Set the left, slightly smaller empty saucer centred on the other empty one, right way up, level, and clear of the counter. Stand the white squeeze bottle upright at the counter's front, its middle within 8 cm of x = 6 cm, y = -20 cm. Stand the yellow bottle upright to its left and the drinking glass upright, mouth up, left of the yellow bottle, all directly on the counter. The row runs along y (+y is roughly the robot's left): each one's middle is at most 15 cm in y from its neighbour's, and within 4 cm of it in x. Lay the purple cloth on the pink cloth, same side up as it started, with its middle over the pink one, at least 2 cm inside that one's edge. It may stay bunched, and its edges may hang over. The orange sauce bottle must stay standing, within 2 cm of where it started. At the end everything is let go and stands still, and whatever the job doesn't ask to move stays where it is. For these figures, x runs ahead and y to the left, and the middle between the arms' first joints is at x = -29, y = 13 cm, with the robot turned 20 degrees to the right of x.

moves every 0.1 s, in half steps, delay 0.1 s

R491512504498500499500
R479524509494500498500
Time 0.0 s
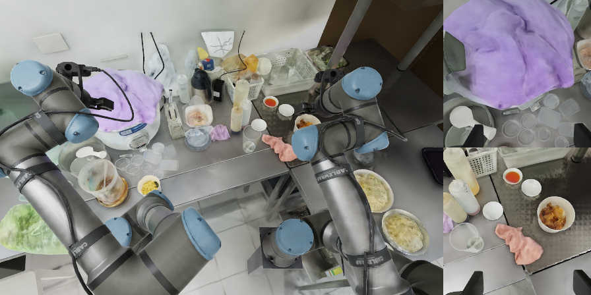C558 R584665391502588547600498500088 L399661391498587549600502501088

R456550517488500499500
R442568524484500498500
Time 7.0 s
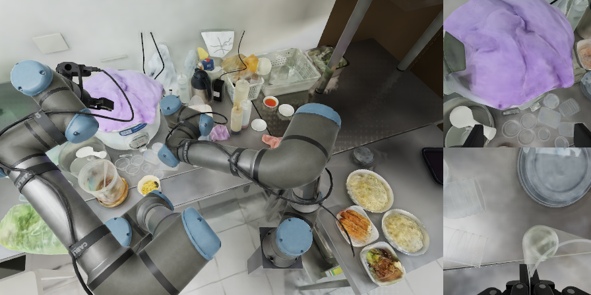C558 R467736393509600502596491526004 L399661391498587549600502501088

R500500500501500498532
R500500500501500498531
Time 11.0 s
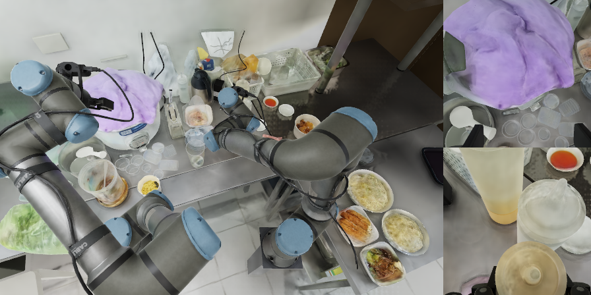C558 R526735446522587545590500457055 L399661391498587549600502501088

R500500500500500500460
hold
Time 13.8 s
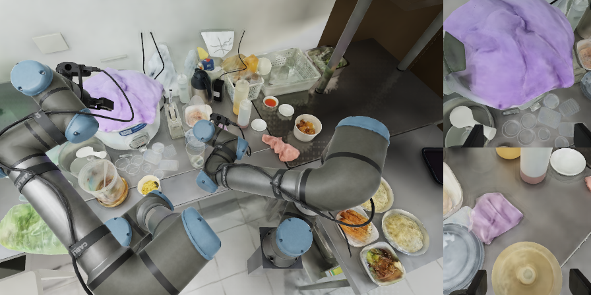C558 R505734406522587545590499457082 L399661391498587549600502501088

hold
R501484498
R499470498
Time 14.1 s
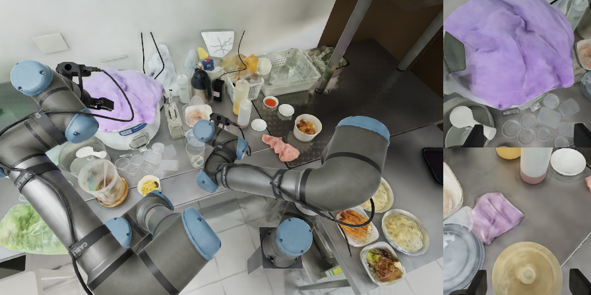C558 R505734406522587545590499457082 L399661391498587549600502501088

R501442504500494500500
R501426511500490500500
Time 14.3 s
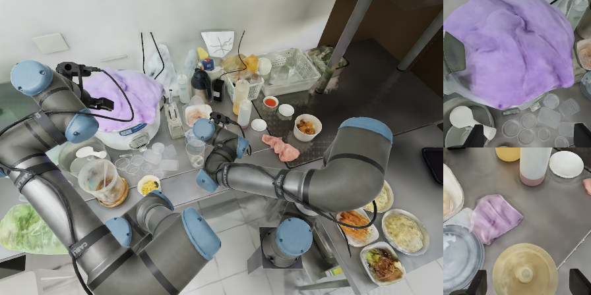C558 R505731406522587545591499458082 L399661391498587549600502501088

R514430524500480500500
R520446532499476502500
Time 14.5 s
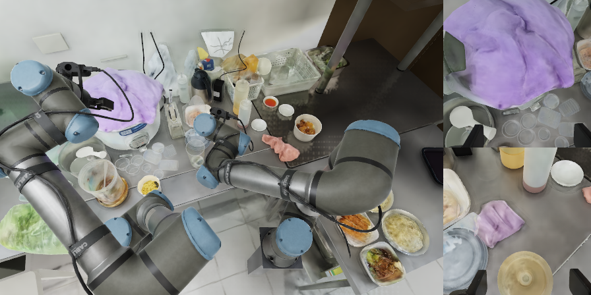C558 R506724408520587546592499461082 L399661391498587549600502501088

R548474554499466502500
R567488568500460500500
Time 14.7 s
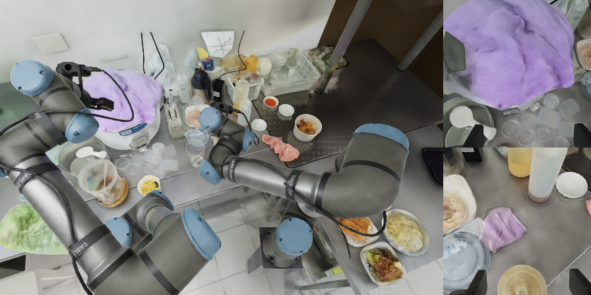C558 R508720411515587547595500469082 L399661391498587549600502501088

R593510585500450500500
R600520591500446500500
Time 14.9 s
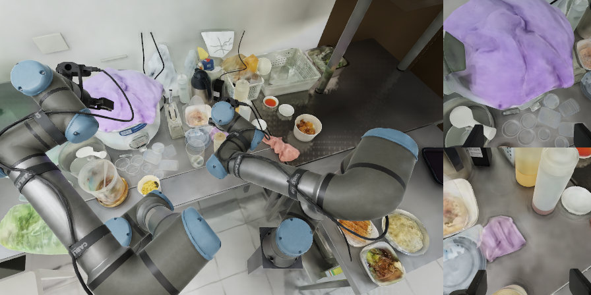C558 R514719418509587549598500482082 L399661391498587549600502501088

R605532594500446500500
R601534595501448498500
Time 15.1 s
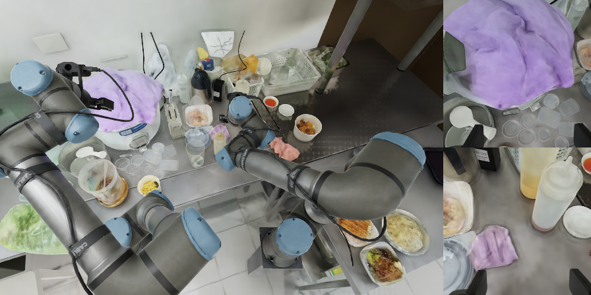C558 R523721426500587550600500499082 L399661391498587549600502501088

R587534585500454500500
R572530579500458500500
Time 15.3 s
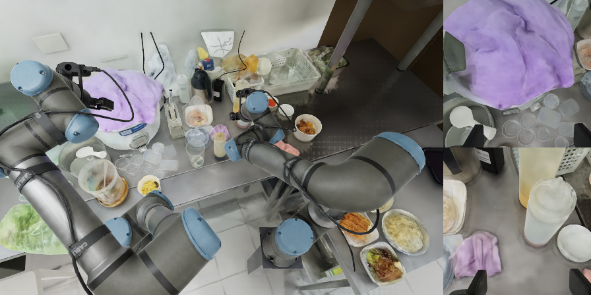C558 R532724434493587549599500515082 L399661391498587549600502501088

R547522556500470500500
R532518542500478500500
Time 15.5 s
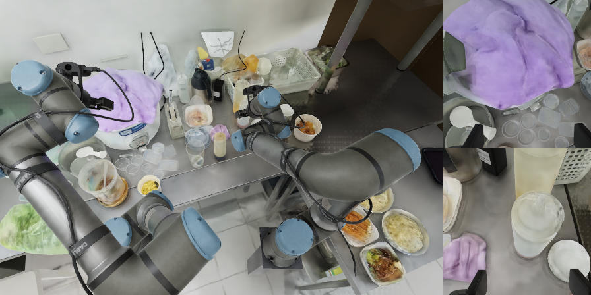C558 R538727441486587548596500527082 L399661391498587549600502501088

R513508520500490500500
R506504510
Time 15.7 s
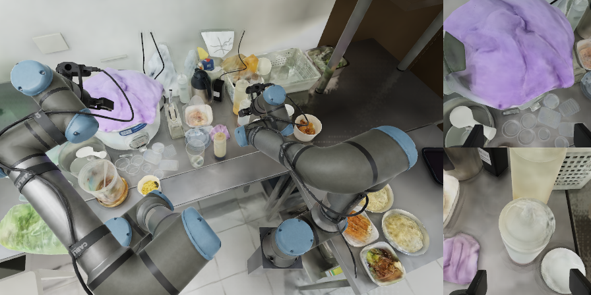C558 R541728445483587547594500534082 L399661391498587549600502501088

hold
hold
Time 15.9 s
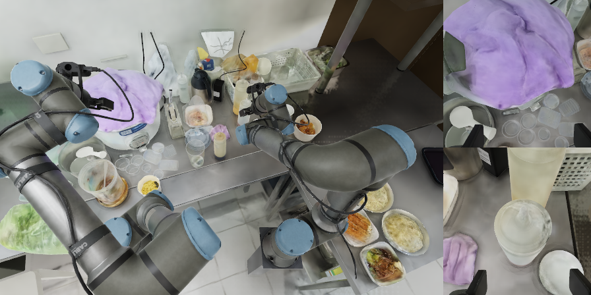C558 R541728445483587547594500534082 L399661391498587549600502501088

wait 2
R493506512
R486510527
R482518543
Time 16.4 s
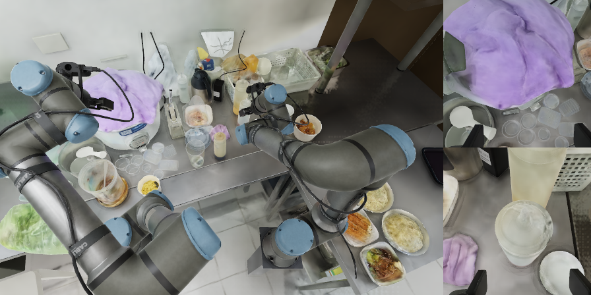C558 R541729446483587547594500534082 L399661391498587549600502501088

R481518547
R484520543
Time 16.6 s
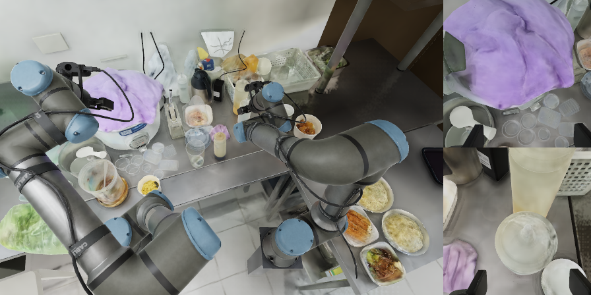C558 R539730450483587547594500534082 L399661391498587549600502501088

R487518540
R493512525500502500460
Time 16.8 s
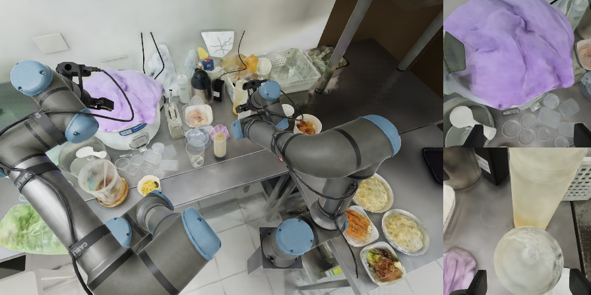C558 R537732454483587547594500534082 L399661391498587549600502501088

R496504514500502500460
R499500502500500500460
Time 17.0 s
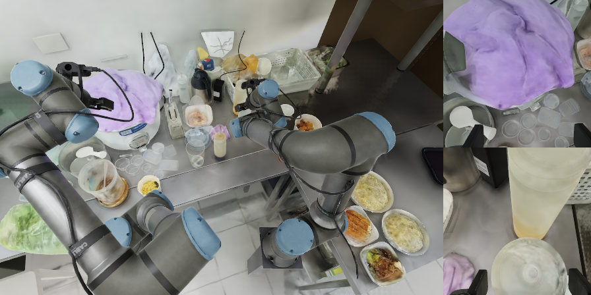C558 R537733456483587547594500534073 L399661391498587549600502501088

R499500502500500500460
R499502502500500500460
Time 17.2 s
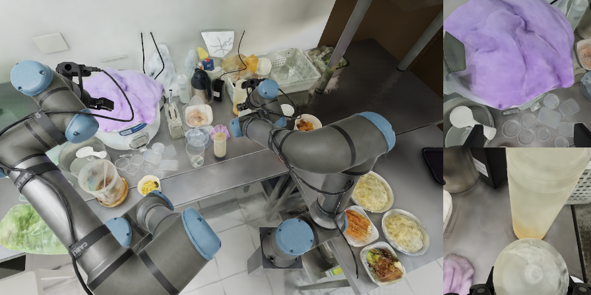C558 R537733456484587547594500534058 L399661391498587549600502501088

R499502502500500500460
R500502500500500500460
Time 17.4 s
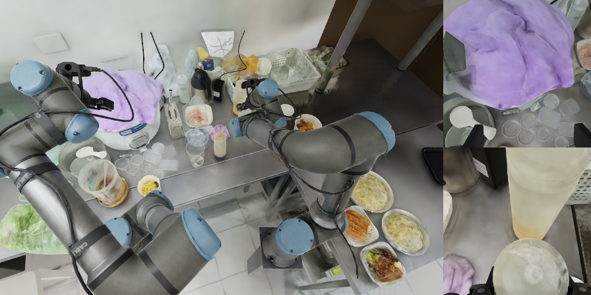C558 R536733456484587547594500533058 L399661391498587549600502501088

R500500500
hold
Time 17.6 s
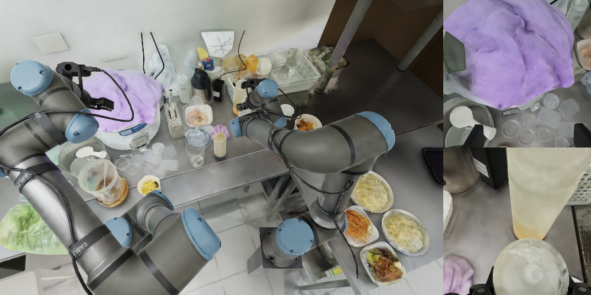C558 R536733456483587547594500534058 L399661391498587549600502501088

R498488493
R493476488
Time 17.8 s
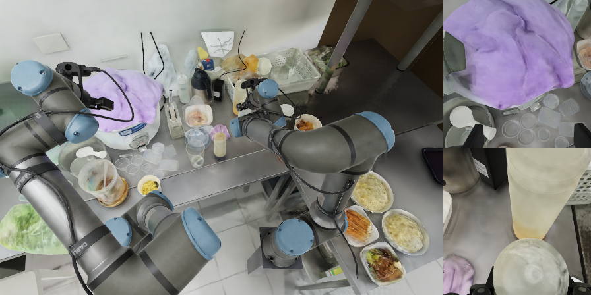C558 R536733456484587547594500533058 L399661391498587549600502501088

R488454461
R485444440
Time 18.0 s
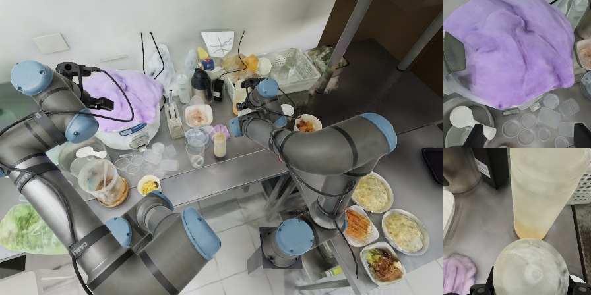C558 R536730455484587547594500533058 L399661391498587549600502501088

R485448401
R488460383
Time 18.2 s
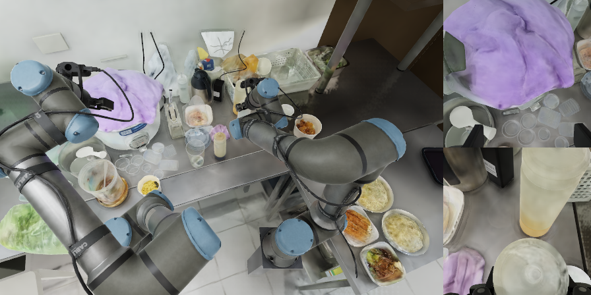C558 R534726449484587547594500533058 L399661391498587549600502501088

R490482367
R493494370
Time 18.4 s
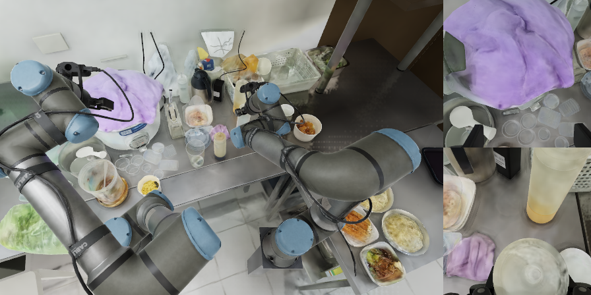C558 R533723437484587547594500533058 L399661391498587549600502501088

R495518393
R497528417
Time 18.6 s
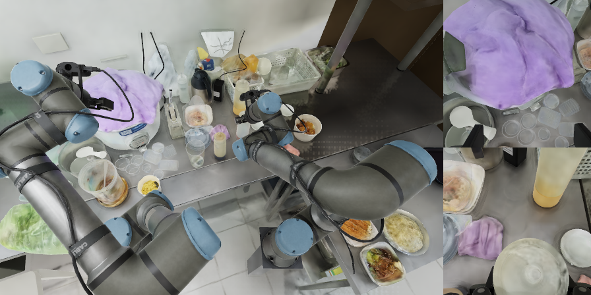C558 R533723426484587547594500533058 L399661391498587549600502501088

R498536452
R499534471
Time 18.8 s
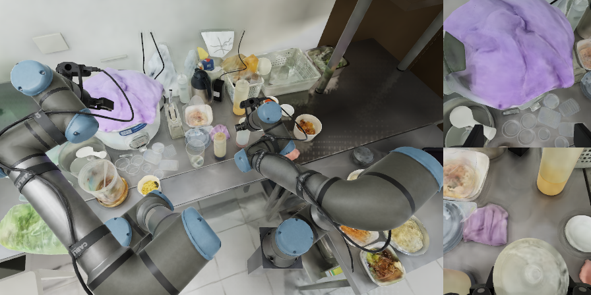C558 R533726419484587547594500533058 L399661391498587549600502501088

R500530492
R499532496
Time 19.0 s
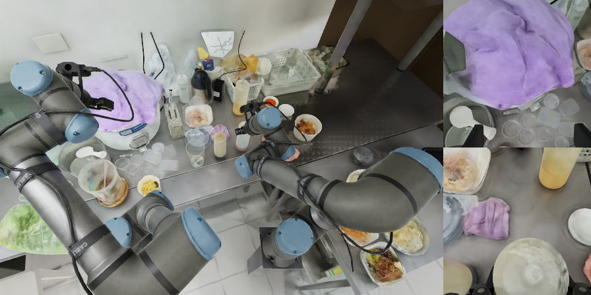C558 R533729417484587547594500533058 L399661391498587549600502501088

R501520498
R501512498
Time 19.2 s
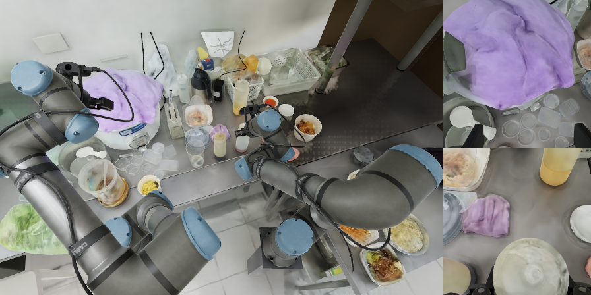C558 R533732417484587547594500533058 L399661391498587549600502501088

R500500500500500500524
R500498500500500500524
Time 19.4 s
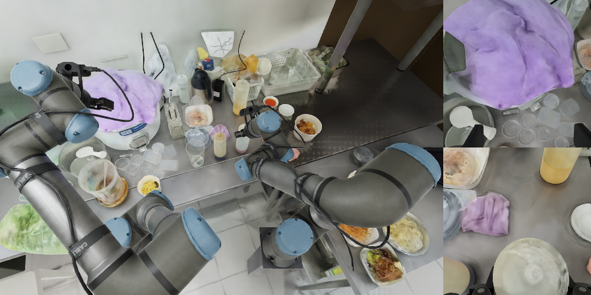C558 R533733416484587547594500533058 L399661391498587549600502501088

R500498500500500500524
R500498500502500501518
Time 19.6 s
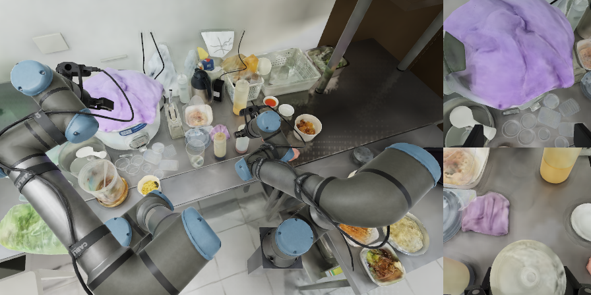C558 R533733416484587547594500533070 L399661391498587549600502501088

R499498502502500501506
hold
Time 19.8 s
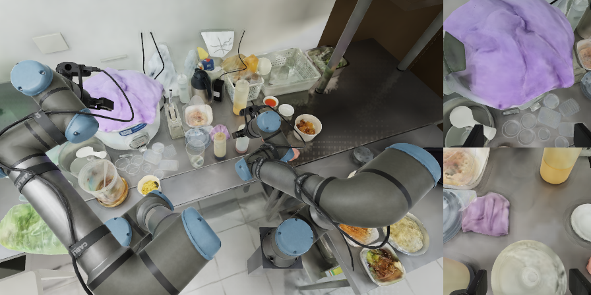C558 R533732416483587547594500533082 L399661391498587549600502501088

hold
hold
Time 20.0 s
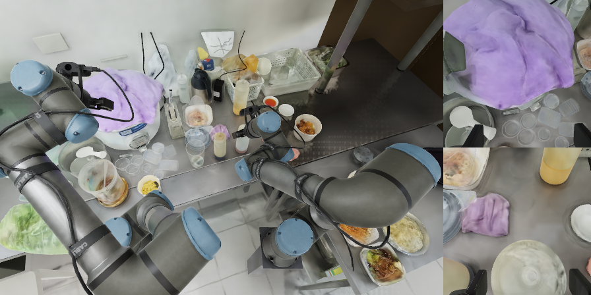C558 R533732417484587547594500533082 L399661391498587549600502501088

R501484498
R501468498
R497436505496500499500
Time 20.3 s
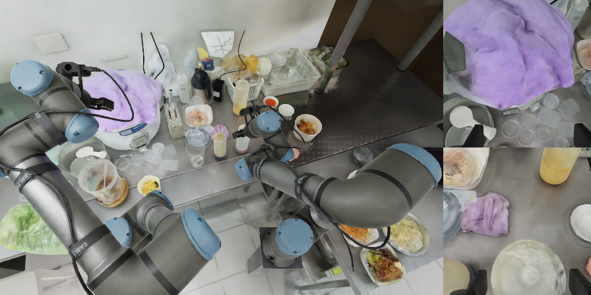C558 R533730416484587547594500533082 L399661391498587549600502501088

R494418513492502498500
R494418531488504497506
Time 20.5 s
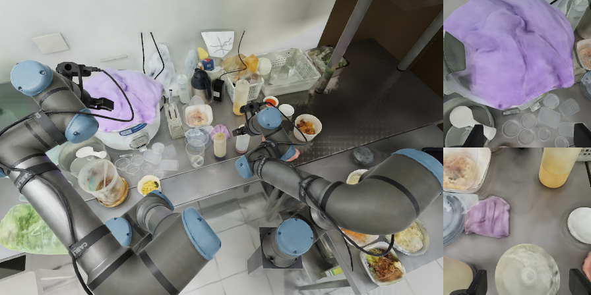C558 R532723417484588545594500533082 L399661391498587549600502501088

R497438541486506496506
R511476569481506495505
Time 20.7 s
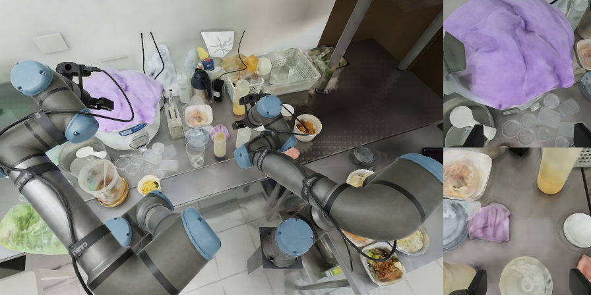C558 R532718420486589543595500532085 L399661391498587549600502501088

R522504587478508496500
R541540596477508494500
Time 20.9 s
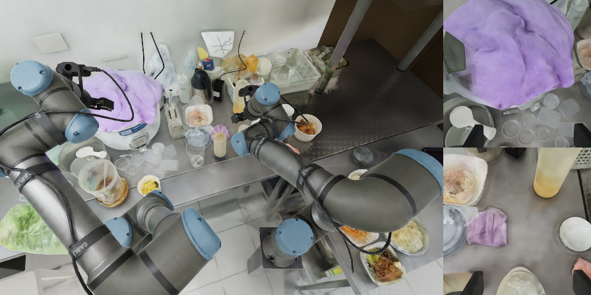C558 R533716426488592538595500530088 L399661391498587549600502501088

R547556587477508494500
R563588566473508493500
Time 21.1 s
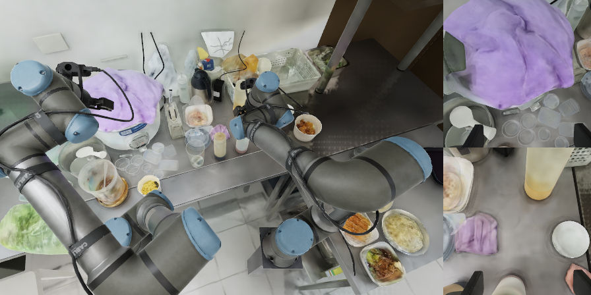C558 R538721436491595530596501527088 L399661391498587549600502501088

R571608550470510494500
R580628526469510492500
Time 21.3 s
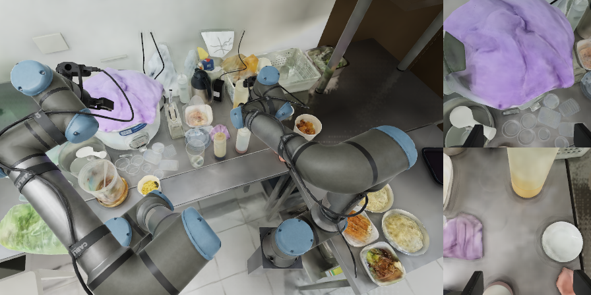C558 R542727440493597524597501525088 L399661391498587549600502501088

R579630515469510492500
R572618501473508493500
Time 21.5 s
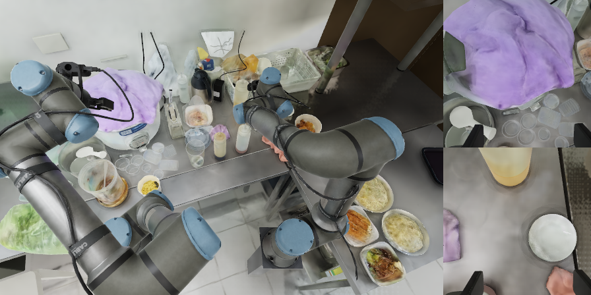C558 R551741443497599512598501521088 L399661391498587549600502501088

R563604496477508494500
R543574493485506496500
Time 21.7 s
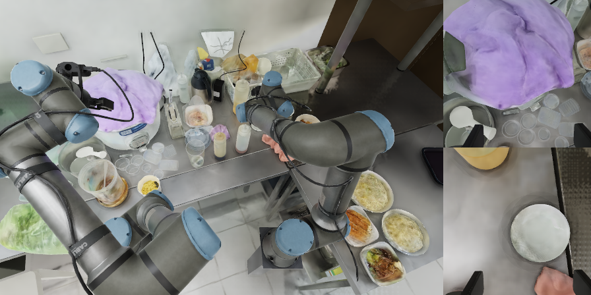C558 R555749443498600506598501519088 L399661391498587549600502501088

R530554496490504497500
R515526498
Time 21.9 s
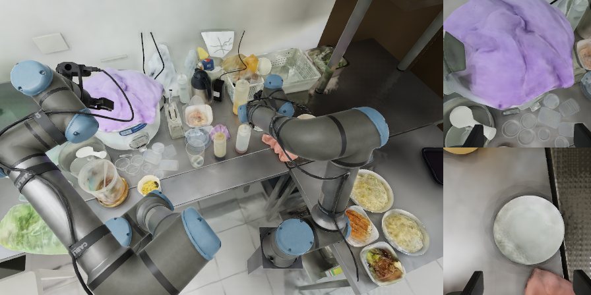C558 R559755442500600501598500517088 L399661391498587549600502501088

R508512500
hold
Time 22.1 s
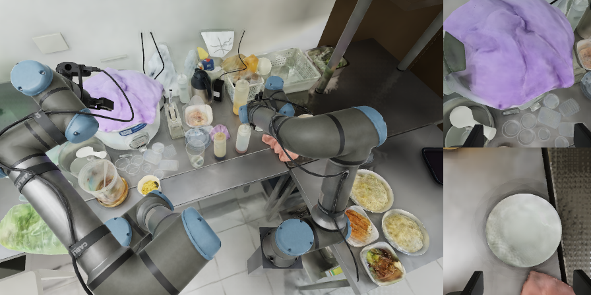C558 R560757442500600500599500517088 L399661391498587549600502501088

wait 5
R498512501
R497524503
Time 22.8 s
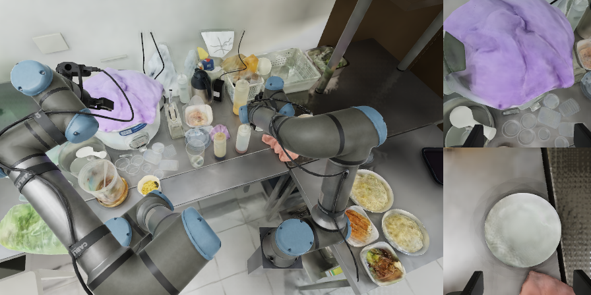C558 R561758442500600500599500517088 L399661391498587549600502501088

R495544509
R494554513
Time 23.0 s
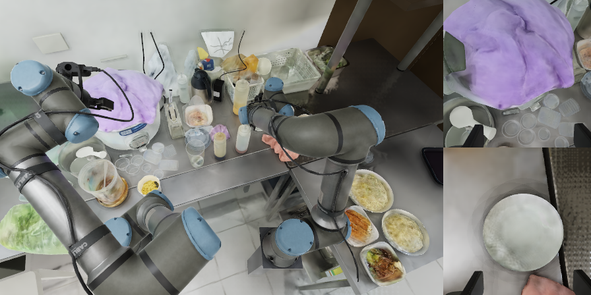C558 R561760442500600500599500517088 L399661391498587549600502501088

R493546519
R491528525
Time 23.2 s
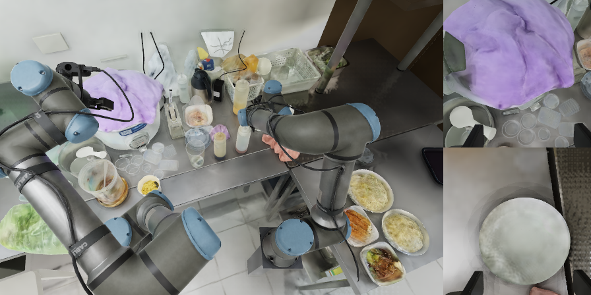C558 R560765444500600500599500517088 L399661391498587549600502501088

R492508531
R491504533
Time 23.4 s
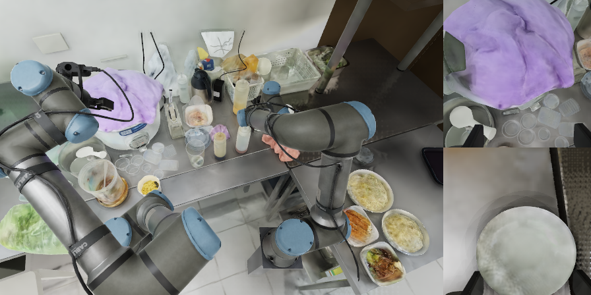C558 R560768446500600500599500517088 L399661391498587549600502501088

R494500530
R494500530
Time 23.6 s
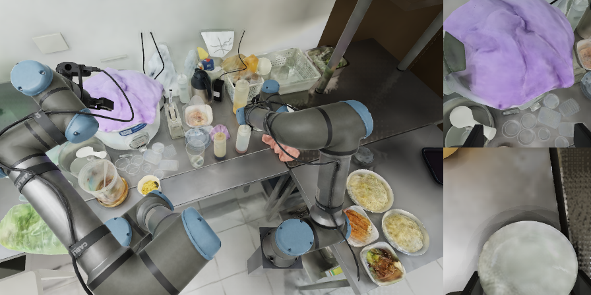C558 R559768449500600500599500517088 L399661391498587549600502501088

R497498520498500499478
R497498512498500499478
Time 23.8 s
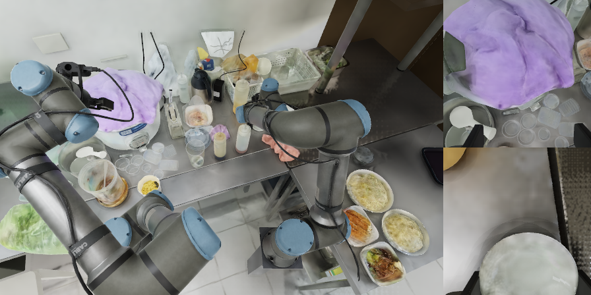C558 R558768452500600500599500517087 L399661391498587549600502501088

R499500504500500500479
R499500504
